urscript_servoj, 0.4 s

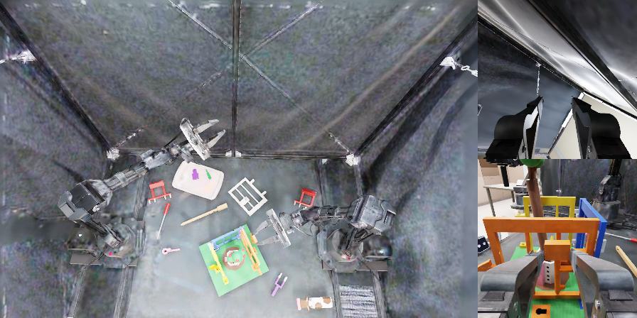R joints -28 3 62 -59 -73 20, 1 -94 154, -43 90 -7, 90 43 2, 27. L joints 49 1 21 32 -56 17, 325 54 433, 30 -85 43, 51 52 68, 37. Camera -197 -1 1249, 44 -2 -90, 2 -100 3
servoj([-0.4893, 0.0442, 1.0793, -1.0230, -1.2677, 0.3541]) # right
rq_move(148) # right
servoj([0.8638, 0.0253, 0.3701, 0.5617, -0.9829, 0.2983]) # left
rq_move(112) # left

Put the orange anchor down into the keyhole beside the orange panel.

servoj([-0.4208, 0.1143, 1.1237, -0.9416, -1.2919, 0.2696]) # right
rq_move(255) # right
servoj([0.8638, 0.0338, 0.3646, 0.5651, -0.9849, 0.2947]) # left
rq_move(110) # left
